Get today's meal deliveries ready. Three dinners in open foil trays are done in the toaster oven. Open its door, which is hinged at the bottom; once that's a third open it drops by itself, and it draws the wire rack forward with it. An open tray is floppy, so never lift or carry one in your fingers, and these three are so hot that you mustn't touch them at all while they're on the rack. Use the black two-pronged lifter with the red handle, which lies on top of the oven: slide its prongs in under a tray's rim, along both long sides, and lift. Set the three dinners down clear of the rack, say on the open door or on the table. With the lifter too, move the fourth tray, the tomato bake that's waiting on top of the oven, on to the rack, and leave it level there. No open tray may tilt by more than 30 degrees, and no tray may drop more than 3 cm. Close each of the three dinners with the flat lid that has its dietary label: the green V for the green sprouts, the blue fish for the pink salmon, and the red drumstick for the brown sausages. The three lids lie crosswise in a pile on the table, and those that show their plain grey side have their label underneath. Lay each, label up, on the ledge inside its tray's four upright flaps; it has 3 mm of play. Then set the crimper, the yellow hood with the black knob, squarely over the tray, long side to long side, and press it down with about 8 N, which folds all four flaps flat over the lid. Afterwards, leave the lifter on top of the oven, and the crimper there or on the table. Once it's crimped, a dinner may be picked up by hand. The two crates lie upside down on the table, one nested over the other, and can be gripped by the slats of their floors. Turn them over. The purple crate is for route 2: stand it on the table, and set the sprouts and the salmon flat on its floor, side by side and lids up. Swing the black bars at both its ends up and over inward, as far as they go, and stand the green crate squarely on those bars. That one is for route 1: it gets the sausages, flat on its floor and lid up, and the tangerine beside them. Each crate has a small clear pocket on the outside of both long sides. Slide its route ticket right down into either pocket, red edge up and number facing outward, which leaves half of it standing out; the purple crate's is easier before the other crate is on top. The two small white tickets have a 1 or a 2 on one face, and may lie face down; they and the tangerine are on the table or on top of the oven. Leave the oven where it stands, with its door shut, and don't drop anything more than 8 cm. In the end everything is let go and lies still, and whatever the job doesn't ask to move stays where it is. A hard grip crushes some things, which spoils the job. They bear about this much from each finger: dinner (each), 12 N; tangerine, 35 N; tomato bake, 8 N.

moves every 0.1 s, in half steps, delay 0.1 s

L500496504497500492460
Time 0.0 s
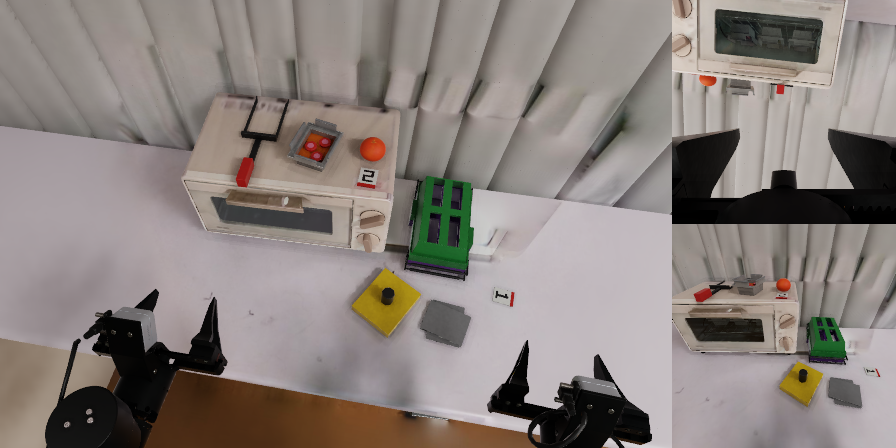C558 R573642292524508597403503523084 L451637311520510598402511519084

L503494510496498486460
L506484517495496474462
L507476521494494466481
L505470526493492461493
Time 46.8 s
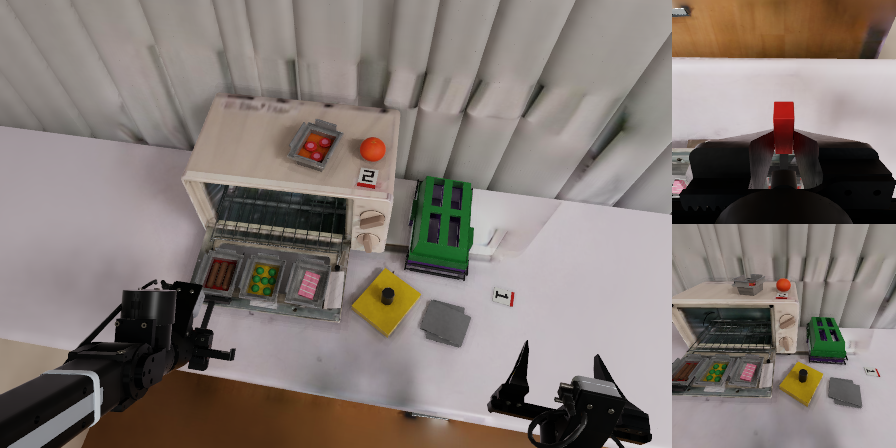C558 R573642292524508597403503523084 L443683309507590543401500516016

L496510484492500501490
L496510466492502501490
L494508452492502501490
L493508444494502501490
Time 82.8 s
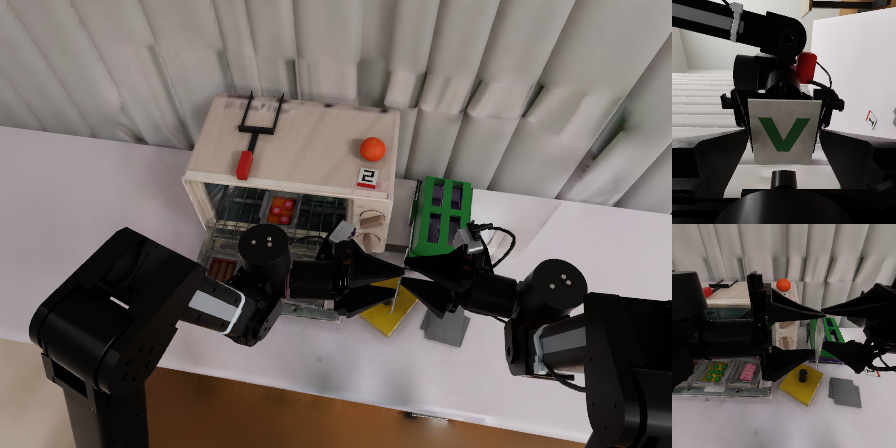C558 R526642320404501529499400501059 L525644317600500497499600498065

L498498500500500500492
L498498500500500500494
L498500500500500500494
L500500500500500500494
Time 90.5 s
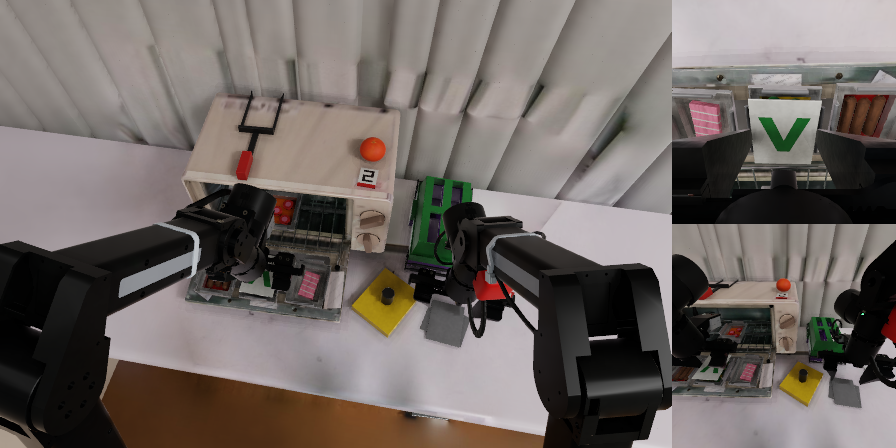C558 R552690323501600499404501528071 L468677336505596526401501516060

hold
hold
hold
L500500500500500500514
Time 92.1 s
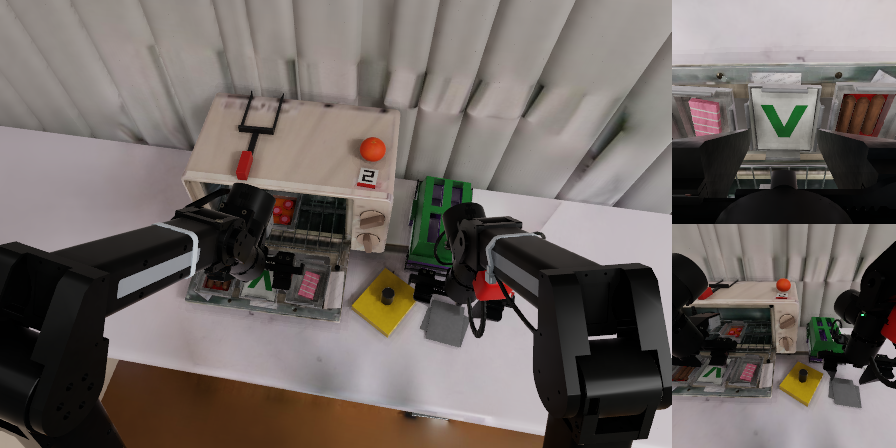C558 R552690323501600499404501528071 L468676337506596527401501515062

R502518498 L500482498
R500514500 L500484496
R500512500 L500486496
R502512500 L500484496
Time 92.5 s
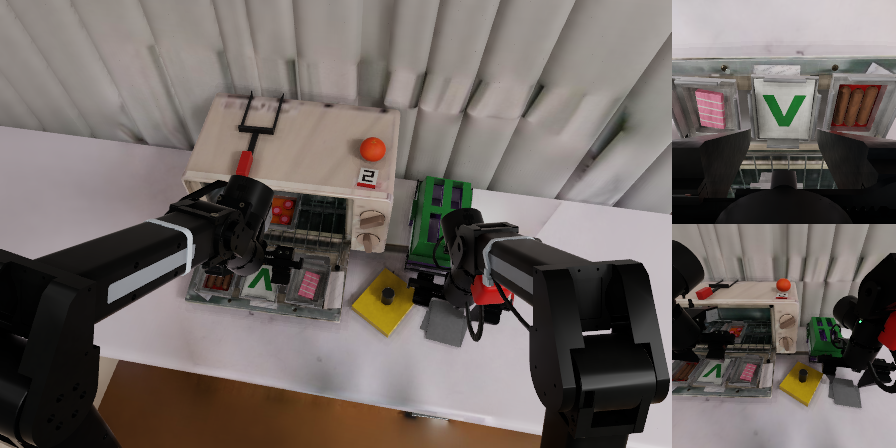C558 R552693323501600499404501528071 L468672337506596527401501515062

R502512500 L500484496
R502510498 L500488498
R502506498 L500496498
R500504498
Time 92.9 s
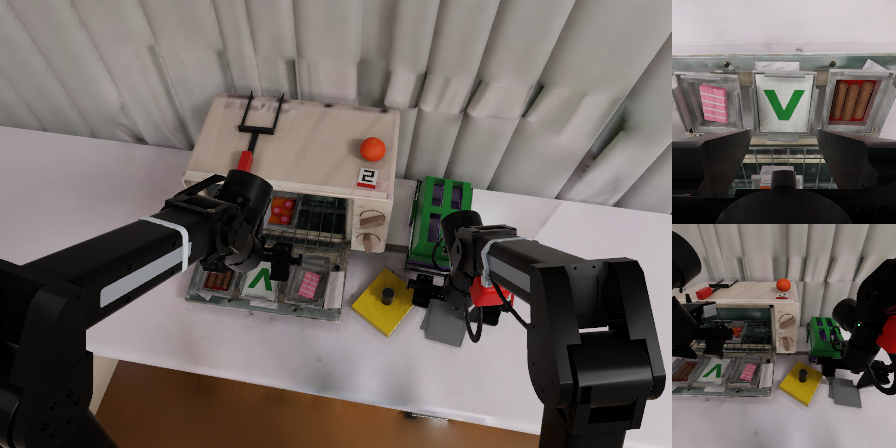C558 R552695323501600499404501528071 L468670337506596527401501515062

R502504498
R502504498
R502504498
hold
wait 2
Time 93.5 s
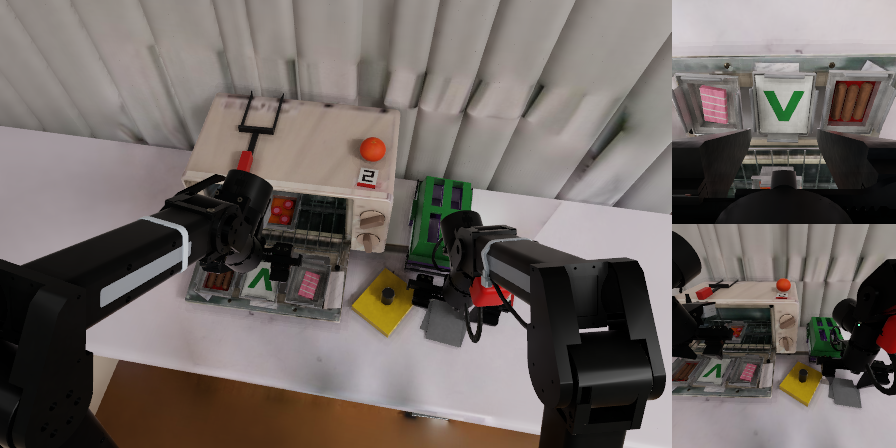C558 R552695323501600499404501528071 L468670337505596527401501515062

R500502498498500500483
R500502498498500500483
R502504498498500500490
R502504498498500498495
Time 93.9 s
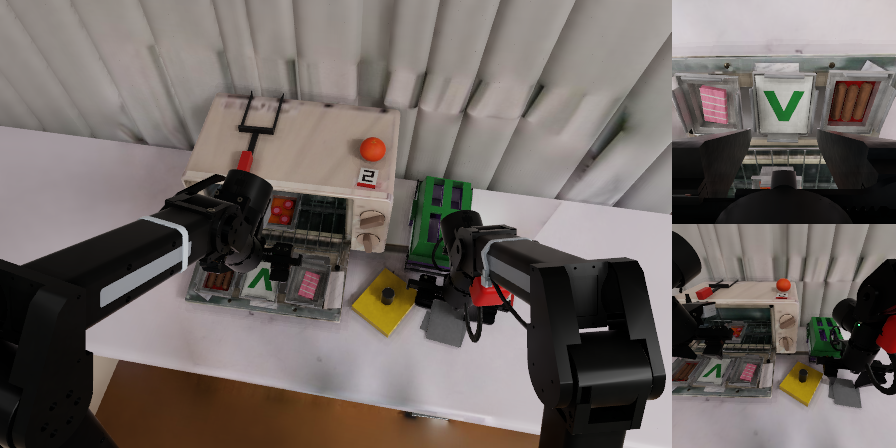C558 R552695323500600499404501528060 L468670337505596527401501515062

R502504498498500498495
R502502498500500500495
R502502498500500500505
R502502498
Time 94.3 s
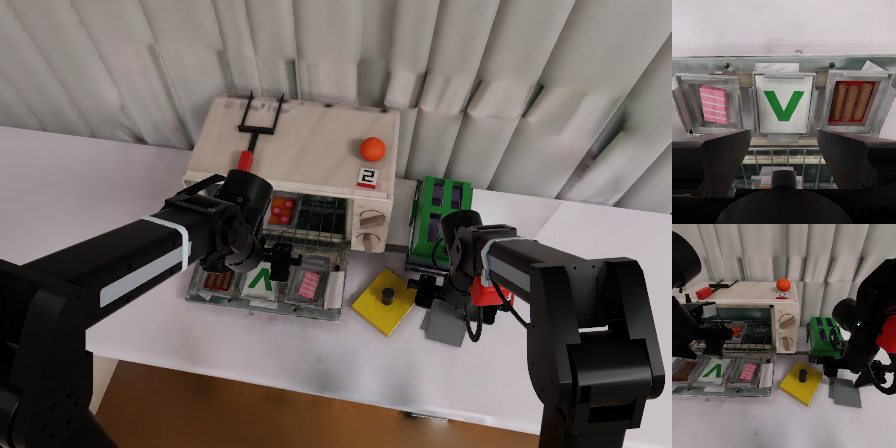C558 R552695323500600499404501528060 L468670337505596527401501515062

R502502498
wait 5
R502482498 L510496497497502492512
R500460498500500502500 L519492494496502484512
R492440497504500516500 L535486486492502471507
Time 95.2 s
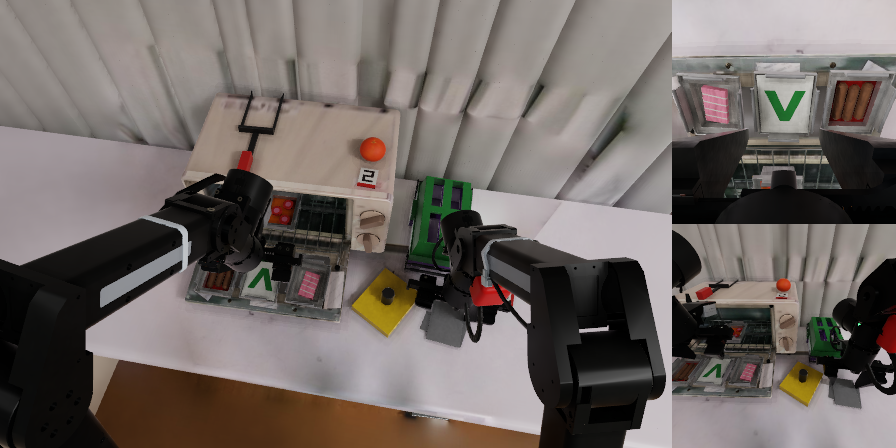C558 R552694322501600499404501528060 L468670336507596526401503516070

R480430502510500529500 L542478483492504463500
R472440501513500539500 L548476480489504457500
R468450498511498541500 L552476478489504457500
R466454500513498543500 L552476478487504455500
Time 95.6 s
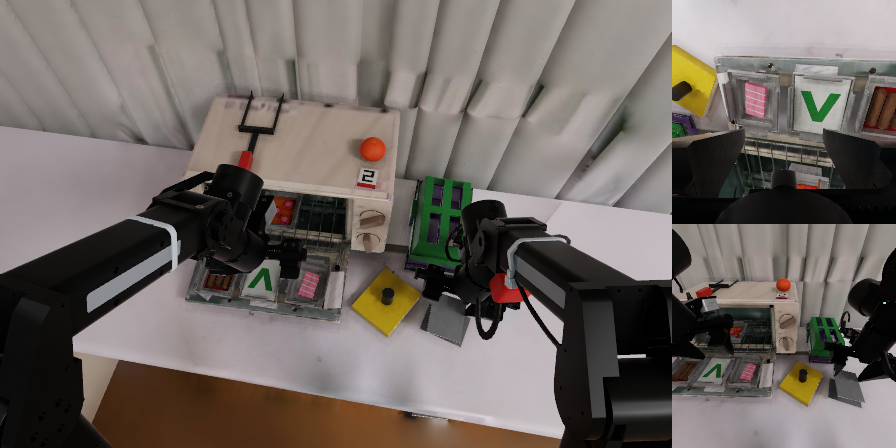C558 R550683322484599503406484529060 L476666334529593521405526517074

R466452502515498544500 L552474480489504455500
R464450504517498544500 L552472482489504455500
R464448506517496544500 L554470481491504455500
R464446506517496544500 L552470484491504455500
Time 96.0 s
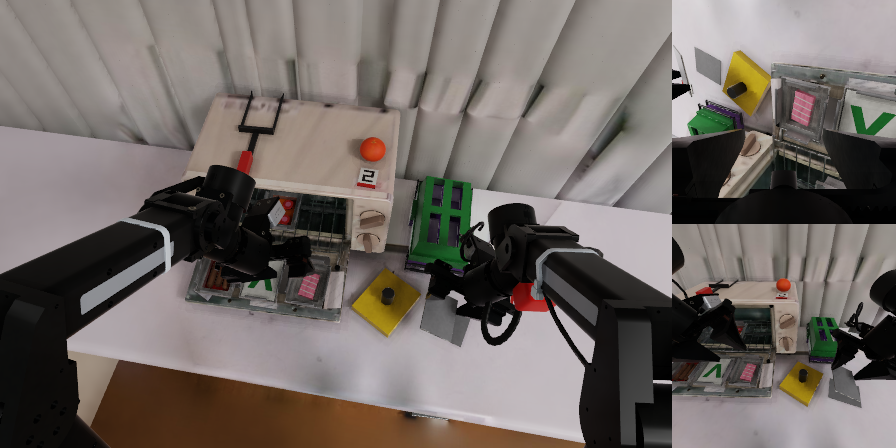C558 R545676321460591510413459528060 L486662330554584512416552515074

R466446504517498544500 L552468484490504453500
R466446504517498544500 L552468484490504453500
R466444504517498544500 L552470482490504453500
R466442504517496544500 L550468484491504455500
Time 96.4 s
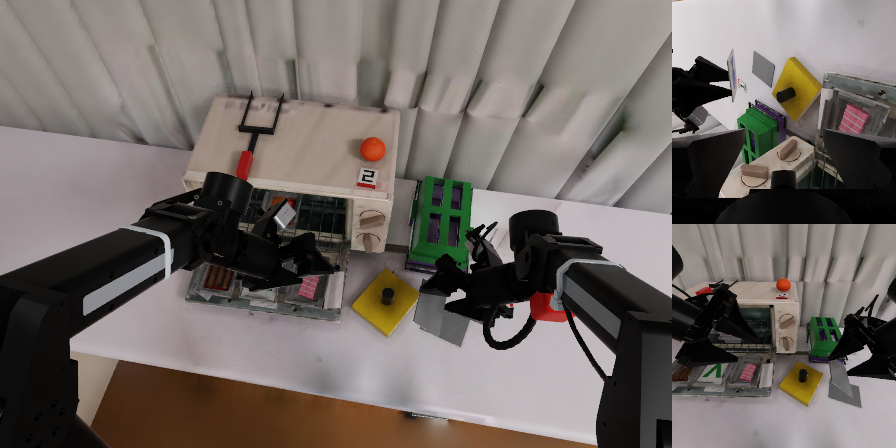C558 R540669320438576517427436524060 L495658326575566506434574512074

R466442504519496544500 L552466484493506455500
R468442504519498544500 L552464484492506453500
R468440504519498544500 L550464484490506453500
R468438504517498544500 L550464484490504453500
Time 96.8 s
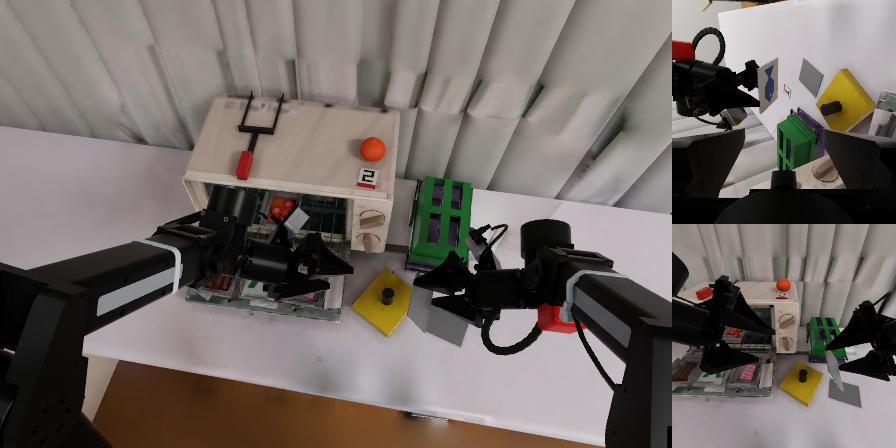C558 R535661320421557523446418518060 L505653323590543501457590507074

R470438502518498546500 L550462482492504453500
R472438501517500544500 L546462484493506455500
R476442503517500540500 L539460489495506460500
R480450504516498530500 L527466491498504470500
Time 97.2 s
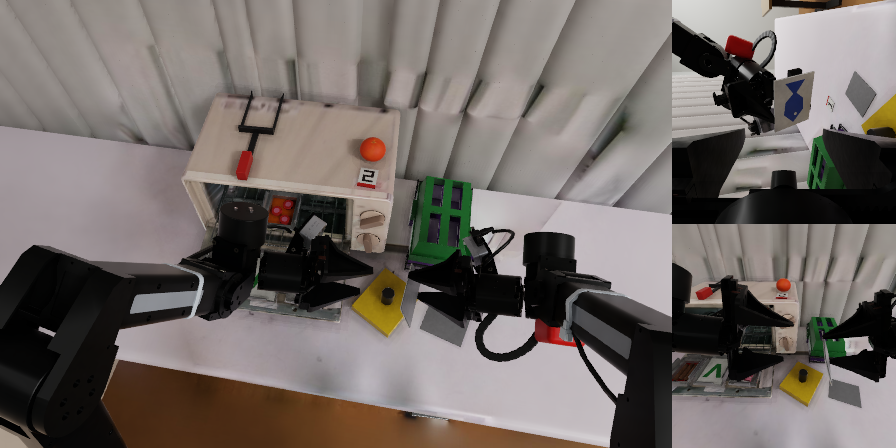C558 R531654320410533527470406513060 L514649320598518497482598501074

R482454504515496526500 L519474492499502478500
R484456502513496525500 L513480492498502482500
R486458500513496523500 L511486493498502486500
R488462499512496519500 L509486493501502488500
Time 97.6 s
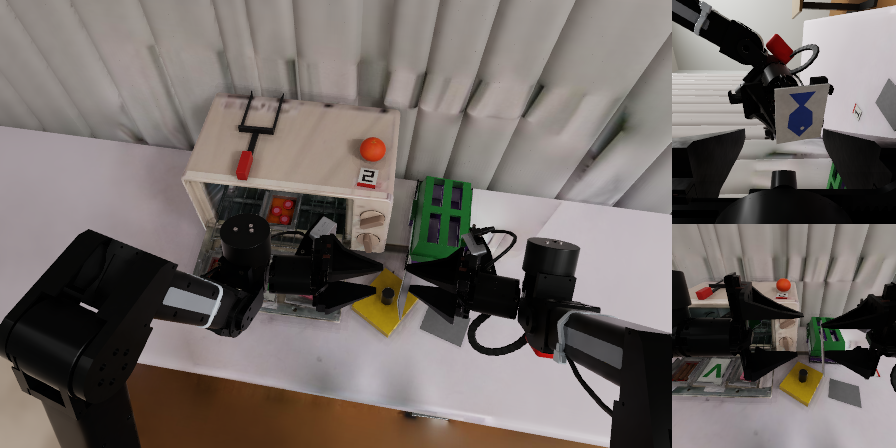C558 R528649320406517530485402508059 L518645319600504497496600498074

R490468499510496513500 L505490493501502492500
R490470497510494513500 L502494496
R489472495510494515500
R487470493512496515500
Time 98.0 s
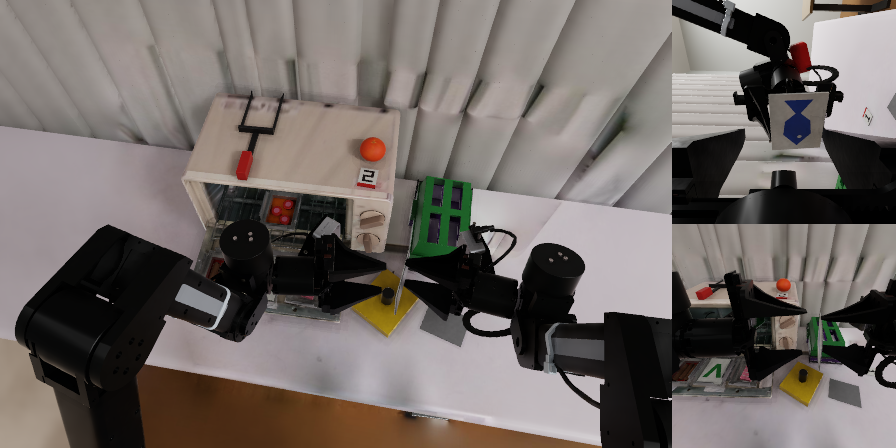C558 R527646321405506531496400505059 L519644318600500496500600498074

R491472493511496509500
R495480495506496503500
R498488496
R498492496
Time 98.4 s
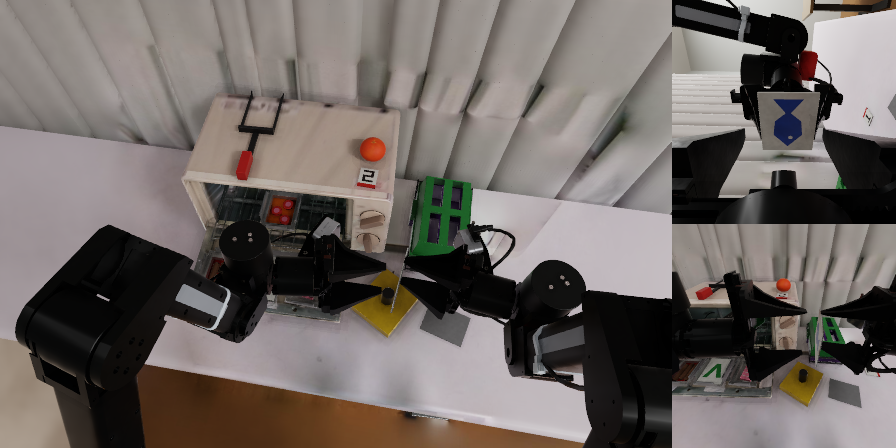C558 R526643320405501530500400503059 L519644318600500496500600498074

R498492496
R498492496506496497500
R498492496
R498496498
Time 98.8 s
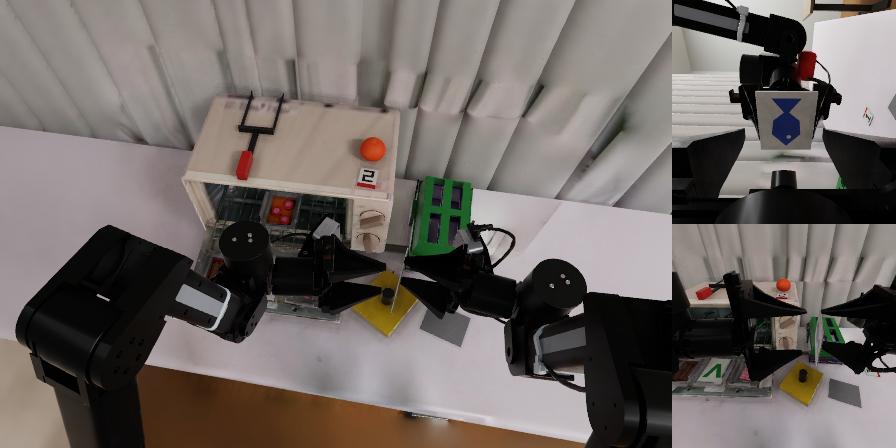C558 R526643320404501529499400502059 L519644318600500496500600498074

hold
hold
hold
L510500499
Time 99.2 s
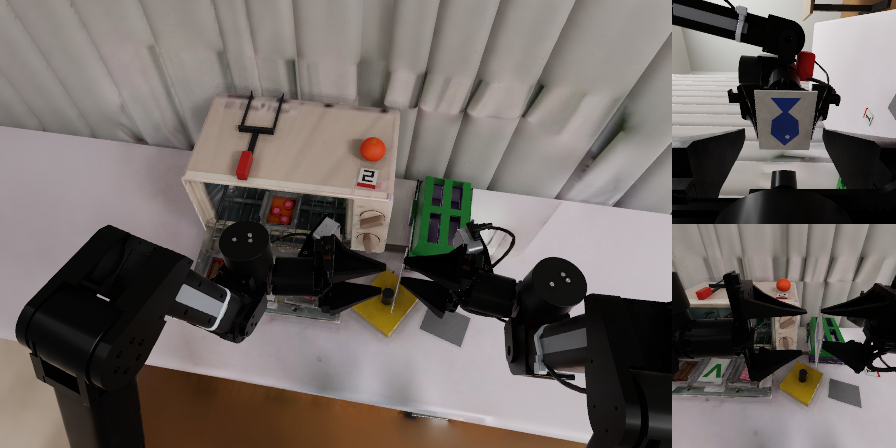C558 R526642320404501529499400501059 L519644318600500496500600498074

L518500498500500502500
L520498500
L512500503
L511500505
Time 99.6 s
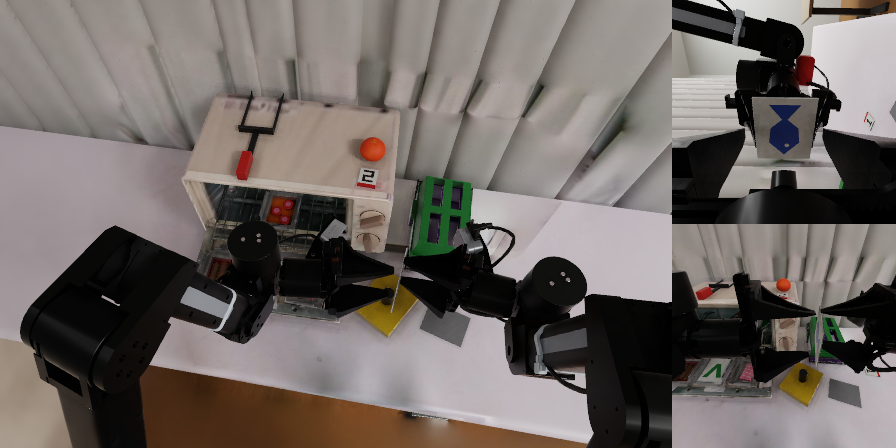C558 R526642320404502528499400501059 L522644317600500494500600499074

L513500505
L516500502
L514500502
L509502505
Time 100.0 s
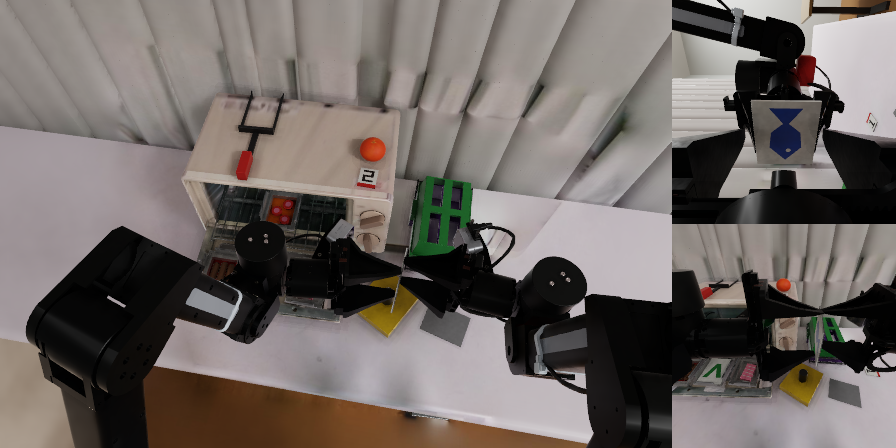C558 R525642320404502528499400501059 L525643316600500494500600499074

L503502506
L500502504
hold
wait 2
L500500502500500502492
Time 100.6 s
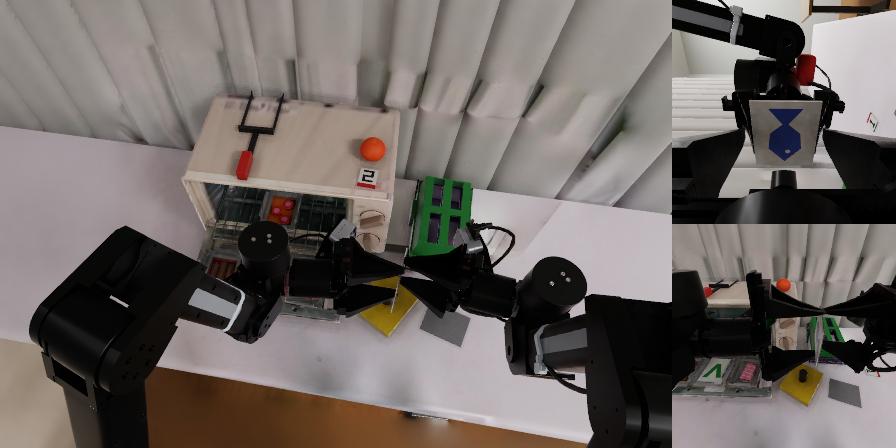C558 R526642320404502528499400501059 L525644317600501495499600499074

L500500502500500502492
L500498502502500500484
L500498500502500500487
L500498500502500500492
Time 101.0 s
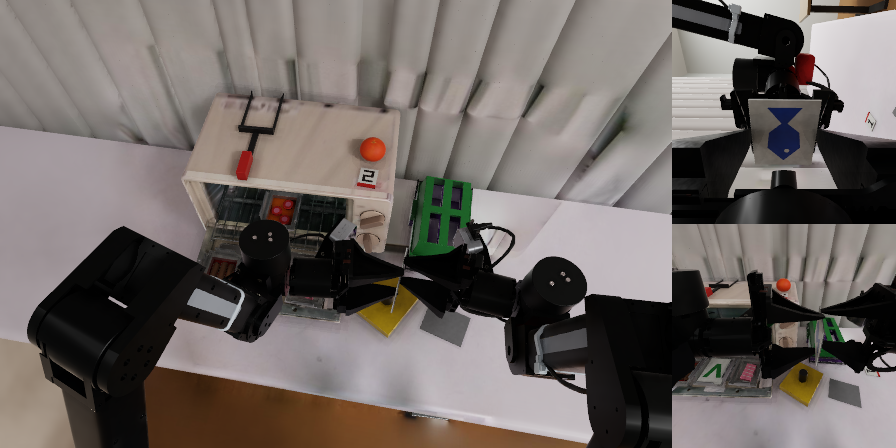C558 R526642320404501528499400501059 L525644317600501495499600499060

L500498500500500500494
L500498500500500500494
L500500500500500500494
L500500500500500500504
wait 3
R500500500498500500514
R500500500498500500512
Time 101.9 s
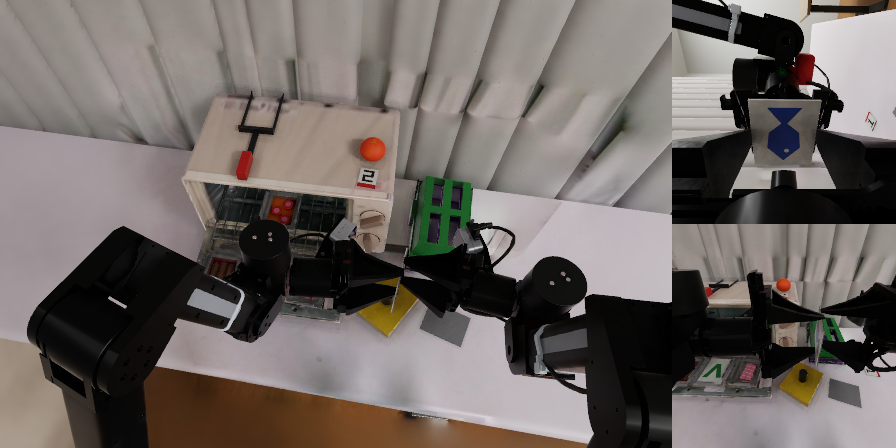C558 R525642320404502528499400501061 L525644317600501495499600499060

R500500500500500500508
hold
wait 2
R524498497502502500500 L494504503503500508500
R546498495502504498500 L487510508504498516500
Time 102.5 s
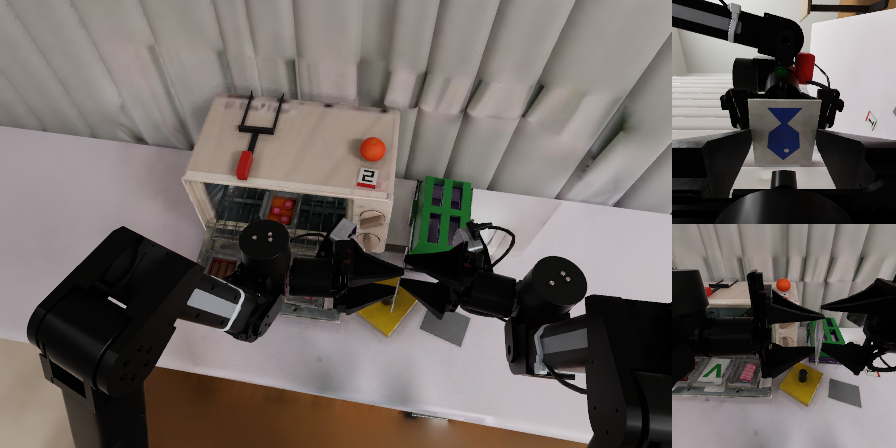C558 R526642320404502528499400501071 L525644317600502495498600499060

R543488525509514491500 L477520513507498527500
R525480553514522486500 L471530513508498535500
R512486549513518488500 L479526507505498528500
R506492554512520484500 L476530505506498530500
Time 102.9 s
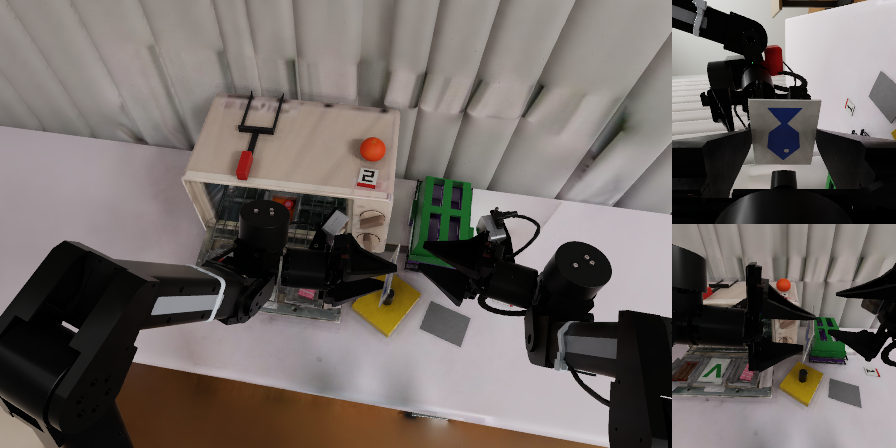C558 R532639325407504537493400494071 L521646320598518497483598504060

R504486564516522480500 L473530511508498535500
R504490554514520484500 L477522511507498527500
R504502548512518480500 L475528507506500532500
R505506556515518472500 L469530512507498537500
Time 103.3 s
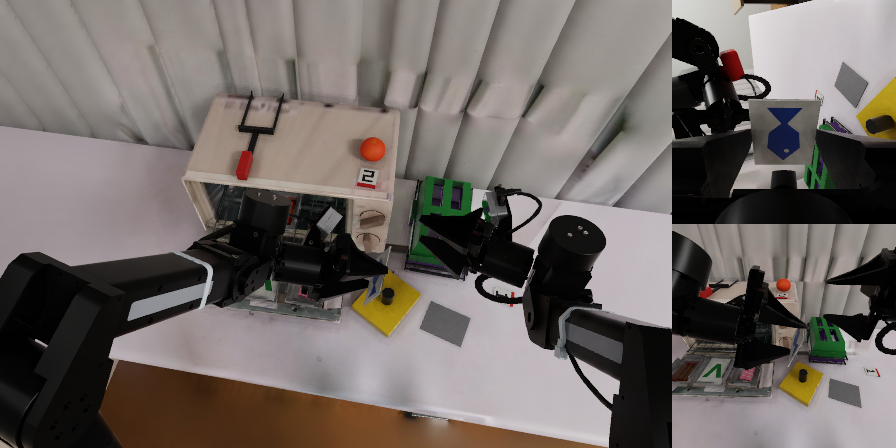C558 R532637335413511548481403486071 L517651322593538499462592508060

R505518556514518462500 L463528514509498543500
R505532544511514458500 L461532513509498545500
R506544534509510457500 L459534513509498545500
R508546529507508455500 L461532513511498545500
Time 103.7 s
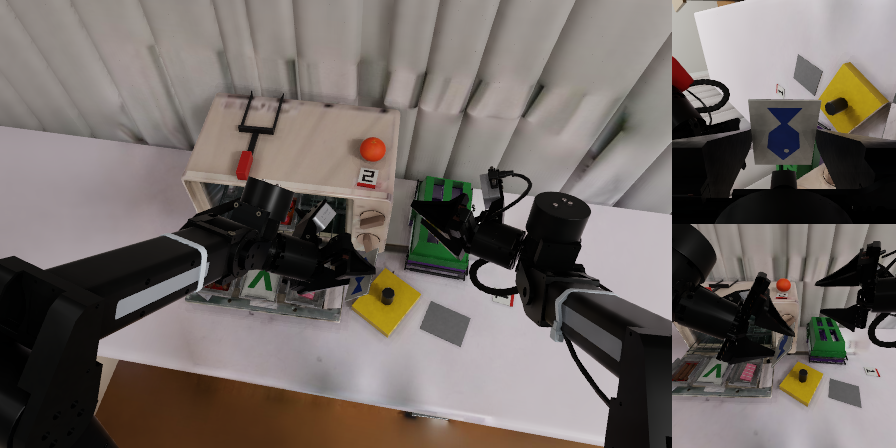C558 R532640343421524556460410482071 L511655325581559504441580513060

R509550523506504453500 L461530513511498545500
R508552517504500453500 L463528512509498545500
R511552509502496453500 L461528515509496545500
R511552505501494456500 L461530513509496545500
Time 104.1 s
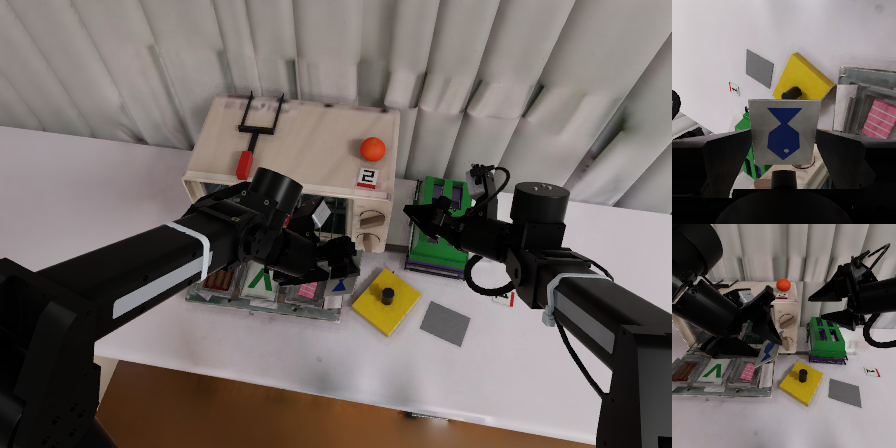C558 R533649347431543558436426479071 L504659328561579510421559518060

R512552497499490456500 L459532513509496545500
R511552491499486456500 L459530515509496545500
R512550486497482456500 L459528515509496545500
R512550484495482458500 L459528515509496545500
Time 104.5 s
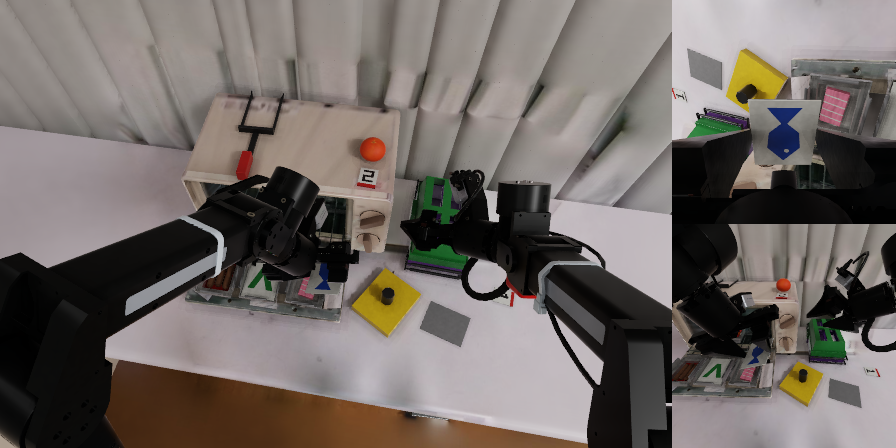C558 R535658346441561554420446473071 L497664331536591518408533520060

R514550480495480458500 L459530515509496543500
R514548478495480460500 L459532515509496543500
R513546476493478461500 L471544512506498532500
R513546476492476463500 L481556506502498520500
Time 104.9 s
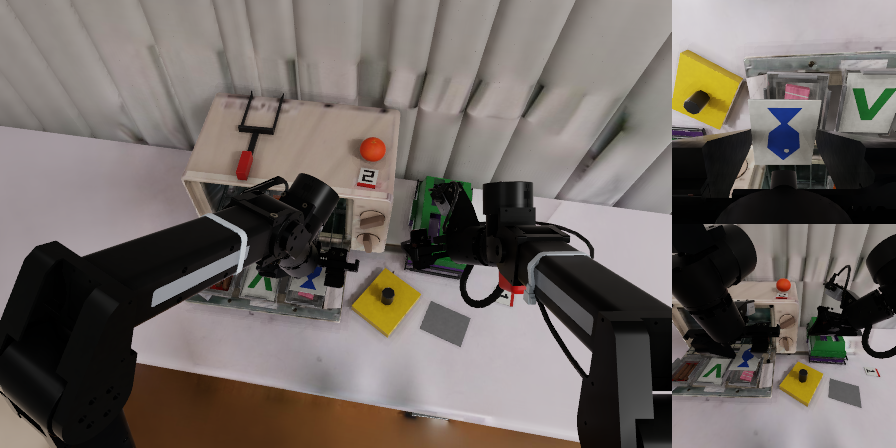C558 R537666343452576545413467464071 L490670333512596524402507520060

R515544472492474463500 L490540503501498508500
R517544470490472465500 L496516502
R517540470490470467500 L501500506
R518540468488470469500
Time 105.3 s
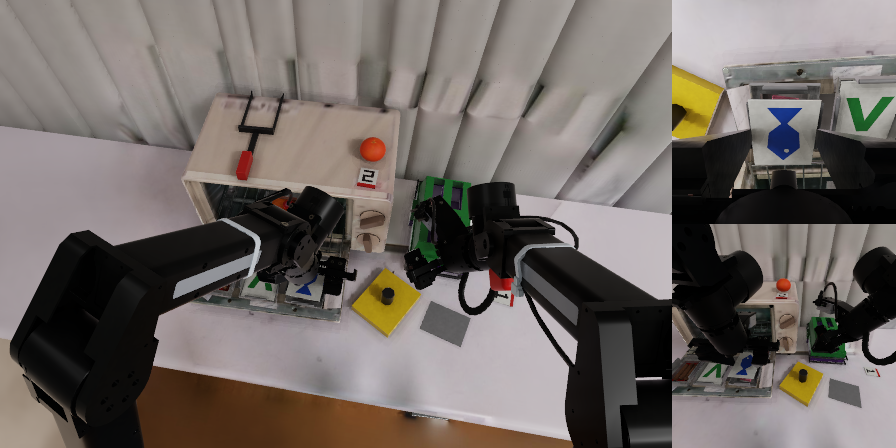C558 R540674338464587534415484450071 L489676334506597524402501520059

R518538464486468469500
R518536464487468471500
R518534462487466471500
R518534462485466472500
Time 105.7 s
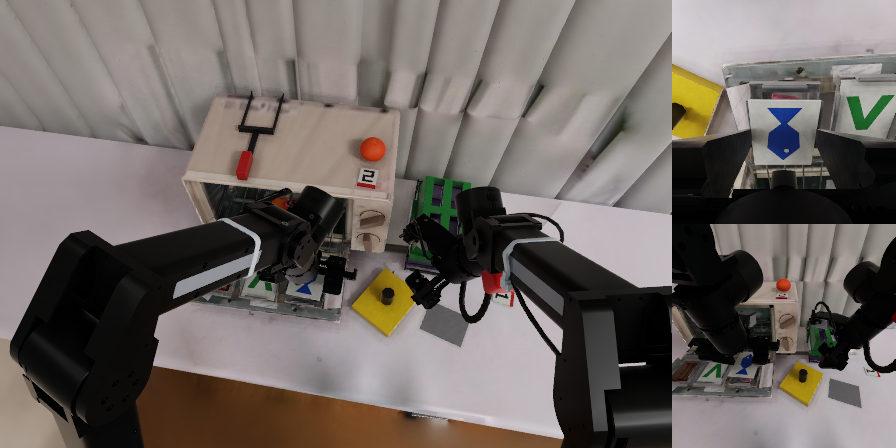C558 R544680332475595521425495434071 L489676334506597525402501520059

R518534462485466474500
R518532464485470476500
R513522474488480483500
R509518477490484485500
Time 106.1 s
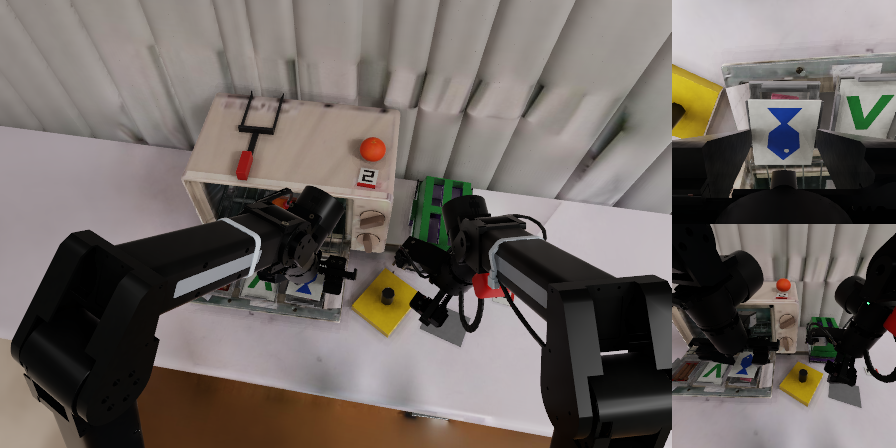C558 R547685327487599510439500421071 L489676334506597525402501520059

R510516479490484487500
R509518477490486487500
R507516477491488489500
R506512483493490493500
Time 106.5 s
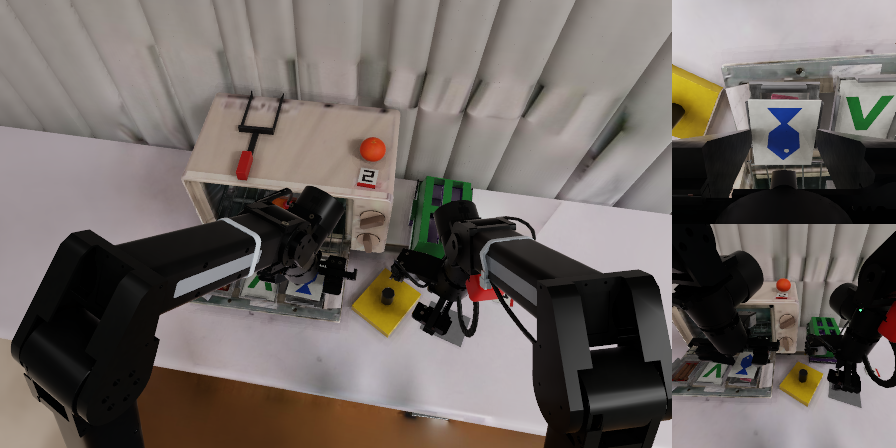C558 R548687324495600506448502415071 L488676334506597524402501520059

R506512481491492493500
R508514479491492491500
R507514477491490491500
R506510481493492493500
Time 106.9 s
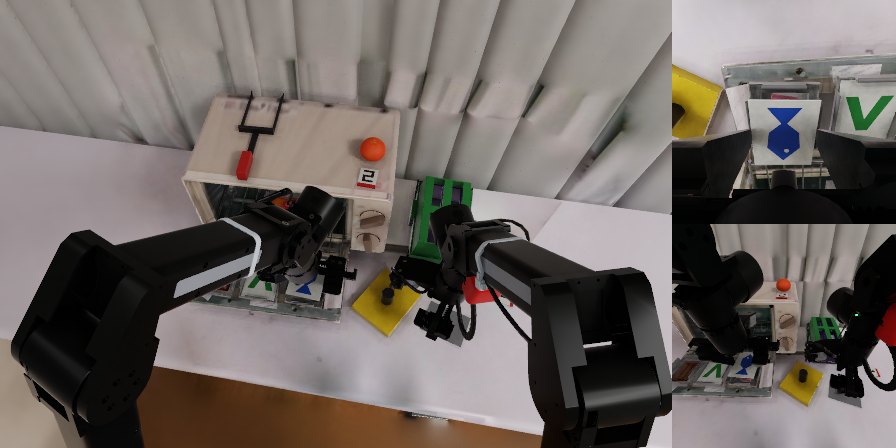C558 R550689323499600504453503412071 L488676334506597524402501520059

R502508486494496497500
R503506490
R501504490
R501502492
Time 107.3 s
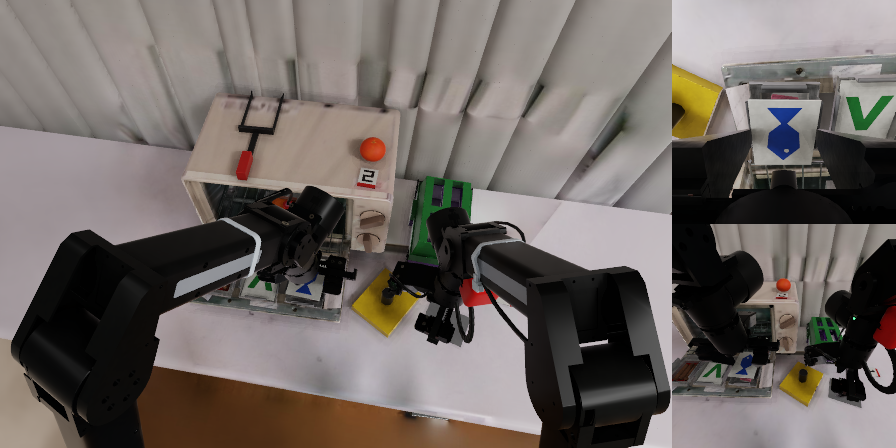C558 R550690322501600503456503410071 L488676334506597524402501520059

R501502492
R501502494
hold
hold
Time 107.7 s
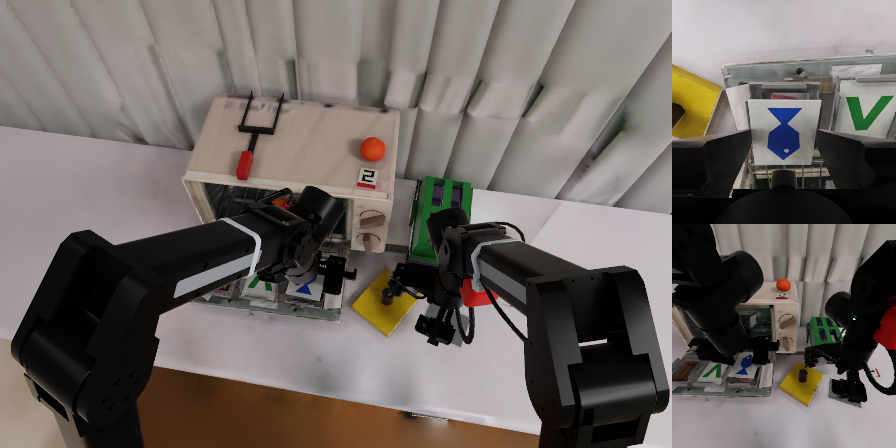C558 R550690321501600501456501410071 L488676334506597524402501520059

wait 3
L500506498
L499512494
L500510496
L502504500
L504500502
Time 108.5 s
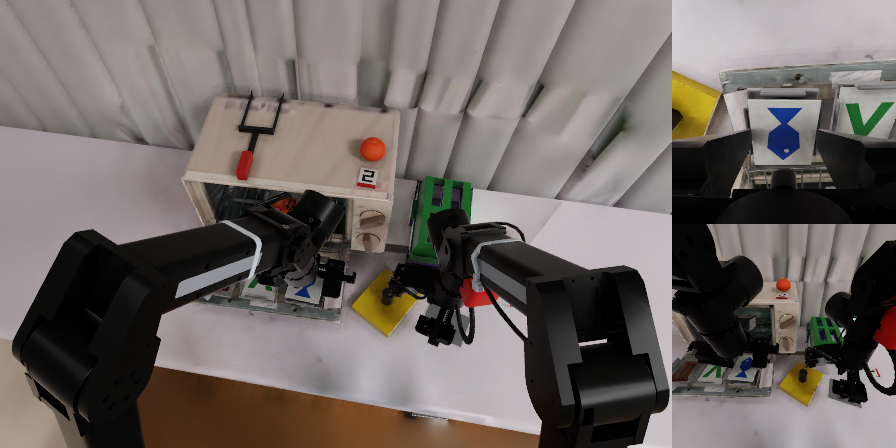C558 R550690321501600501456501410071 L488677333505597524402500520059

hold
hold
hold
hold
hold
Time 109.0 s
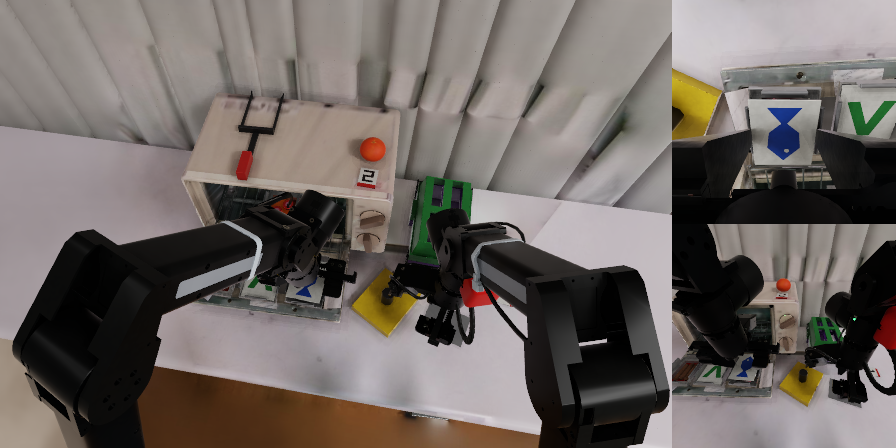C558 R550690321501600501456501410071 L488677334506597524402501520059

L500500500500498500514
hold
L500500500500500500496
L500500500500500500491
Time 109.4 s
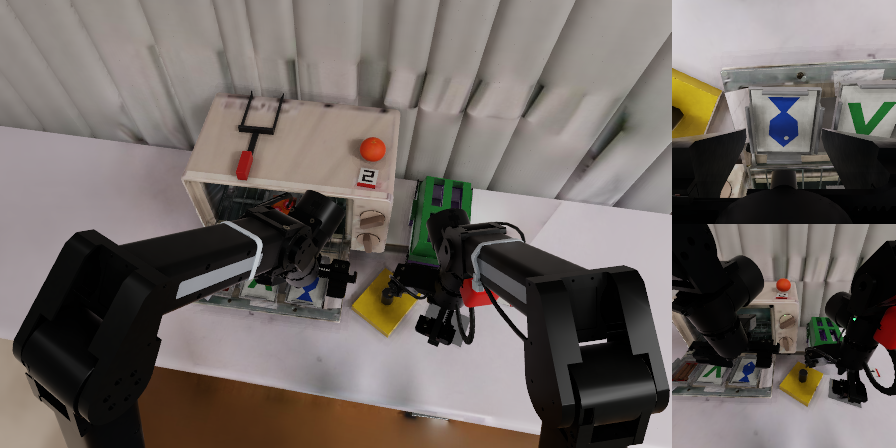C558 R550690321501600501456501410071 L488677333505597525402501519070

hold
hold
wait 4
R498510500 L500488500
R498518498498502502500 L500478500
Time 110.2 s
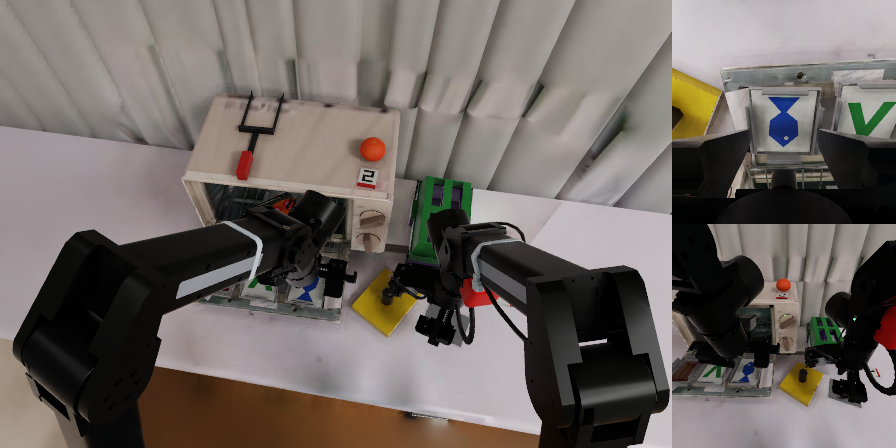C558 R550690321501600500456501410071 L488677333505597525402501519062

R498520498 L500474500
R498516500 L500476498
R498512502 L498480496
R500512502 L498480498
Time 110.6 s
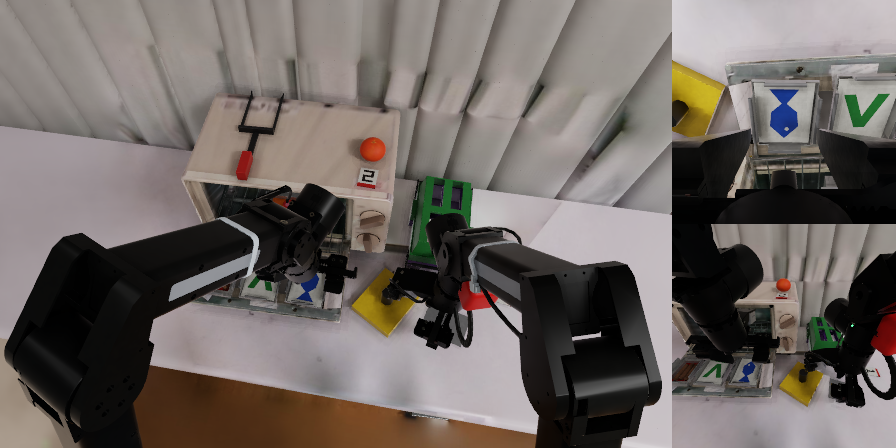C558 R550693320500600499455500411071 L489673334506597525402501519062

R500512502 L498482500
R500512502 L498482498
R500508502 L498486498
R500504502 L500490498
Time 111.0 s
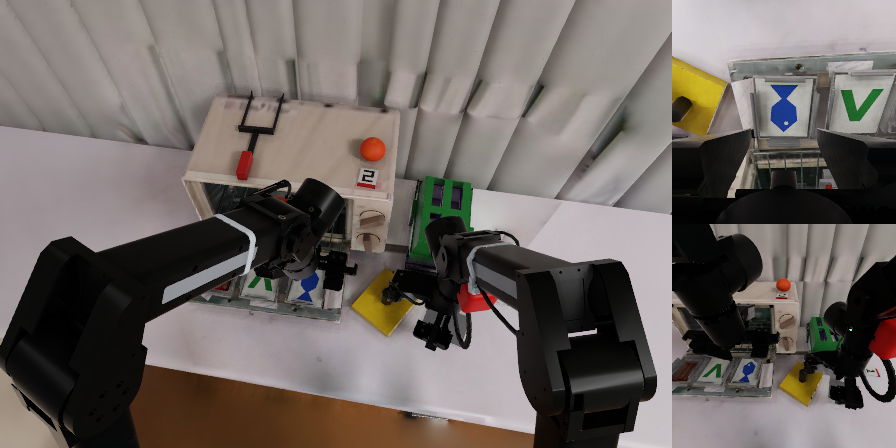C558 R550695320500600499455500411071 L488671334505597525402501520062

R500502502 L500496500
hold
L500496500
R500504502
hold
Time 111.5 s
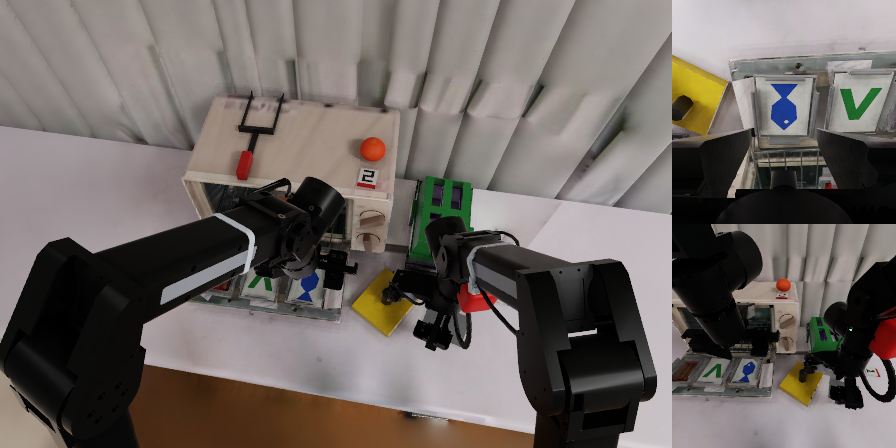C558 R550695320500600499455500411071 L488670334505597524402501519062

hold
hold
R500502502500500500483
R500502502500500500483
